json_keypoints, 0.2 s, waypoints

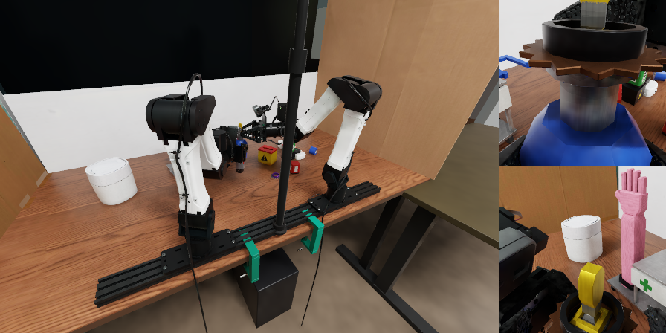R 300 -14 240, 32 95 -3, 94 -32 -10, 65. L 299 -2 184, 65 -75 -10, -75 -66 1, 54. Camera -386 284 528, 77 -37 -51, -43 -90 0
{"right": {"points": [261.3, -127.3, 243.7, 259.4, 0.1, 244.6, 339.9, -27.3, 236.2]}, "left": {"points": [220.3, 87.8, 196.4, 270.6, -26.6, 184.3, 326.5, 22.0, 183.3]}}

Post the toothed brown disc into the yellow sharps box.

{"right": {"points": [262.6, -126.8, 242.5, 260.5, 0.6, 242.6, 341.4, -27.0, 234.2]}, "left": {"points": [220.1, 87.8, 196.4, 275.1, -22.5, 184.3, 321.4, 17.8, 183.5]}}
